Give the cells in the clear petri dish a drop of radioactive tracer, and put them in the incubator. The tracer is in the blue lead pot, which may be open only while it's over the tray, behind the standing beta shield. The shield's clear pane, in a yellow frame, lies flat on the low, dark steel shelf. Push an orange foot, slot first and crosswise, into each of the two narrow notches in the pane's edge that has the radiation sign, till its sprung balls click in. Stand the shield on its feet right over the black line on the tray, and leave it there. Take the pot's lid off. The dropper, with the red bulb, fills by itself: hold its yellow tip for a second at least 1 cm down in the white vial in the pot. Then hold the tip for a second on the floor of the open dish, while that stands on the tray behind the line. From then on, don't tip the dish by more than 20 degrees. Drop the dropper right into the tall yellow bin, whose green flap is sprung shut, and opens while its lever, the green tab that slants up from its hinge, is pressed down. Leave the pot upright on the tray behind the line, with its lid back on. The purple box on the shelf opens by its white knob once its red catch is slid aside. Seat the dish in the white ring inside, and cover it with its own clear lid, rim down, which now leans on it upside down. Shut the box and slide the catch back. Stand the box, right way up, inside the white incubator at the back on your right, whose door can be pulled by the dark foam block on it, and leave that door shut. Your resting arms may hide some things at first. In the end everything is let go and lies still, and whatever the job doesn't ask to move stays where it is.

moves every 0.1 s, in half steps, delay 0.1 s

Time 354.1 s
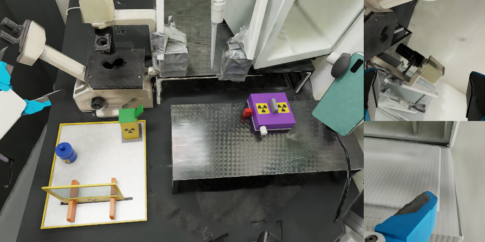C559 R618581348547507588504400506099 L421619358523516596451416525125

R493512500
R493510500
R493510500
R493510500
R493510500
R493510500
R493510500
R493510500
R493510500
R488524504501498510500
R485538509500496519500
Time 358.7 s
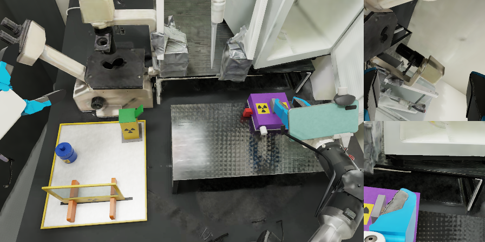C559 R585648359493537593600495509045 L421619358523516596451416525125

R488508504499498509500
R489508503499498509500
R489506503499498509500
R489506503499498509500
R488508504499498509500
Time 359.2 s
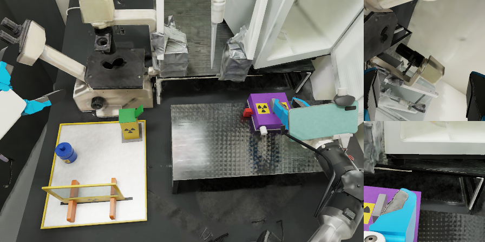C559 R585648359493537593600497509045 L421619358523516596451416525125

R488508504498498508500
R489508503498498508500
R492506502499498506500
R492506502499498506500
R489506503499498506500
R489506503499498506500
R489506503499498506500
R492506502499498506500
R492506502499498506500
R492506502499498506500
R489506503499498506500
R485522512498498508500
R482536522498498508500
R480546528499500506500
R483544527500500507500
R486536522500500507500
R487530520500500507500
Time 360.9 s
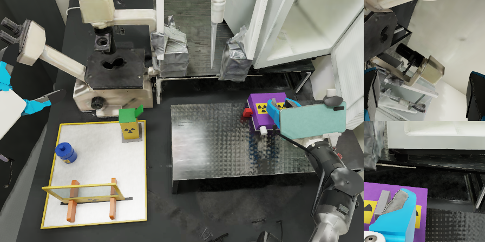C559 R582654363492537592600498509045 L421619358523516596451416525125

R490526517499500506500
R490524517
R490522513499498506500
R490522513499498506500
R488522512499498506500
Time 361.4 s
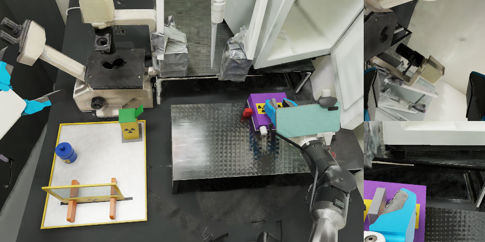C559 R583658365494537593600498508045 L421619358523516596451416525125

R487522513499498506500
R489518510499498506500
R490514505499498506460
R489510503499498506460
R489510503499498506470
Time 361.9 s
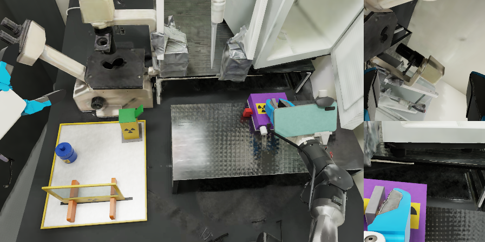C559 R582660367493537593600498508021 L421619358523516596451416525125

R489510503499498506489
R489510503497498505489
R489510503497498505489
R489510503
R489508503
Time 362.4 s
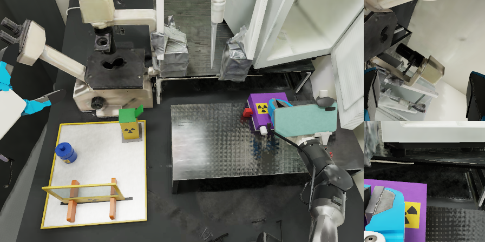C559 R583660367494537593600499507011 L421619358523516596451416525125

R489510503
R489508503
R489508503
R489510503
R489510503
R489510503
R489510503
R489510503
R489508503
R489508503
R490508501
R491508499
R491508499
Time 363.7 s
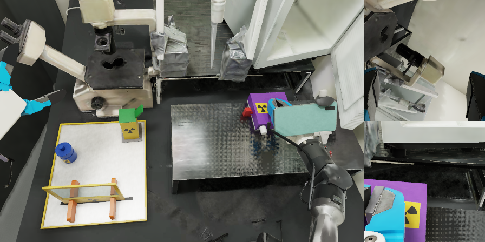C559 R582660367494537593600499507011 L421619358523516596451416525125

R491508499
R491508499
R491508499
R491508499
R491508499
R491508499
R491506499
R491506499
R493478500502498501490
R493448503504498500490
R499420506507500500490
R502392508513502498490
R523378519517506496490
R543374526518510494490
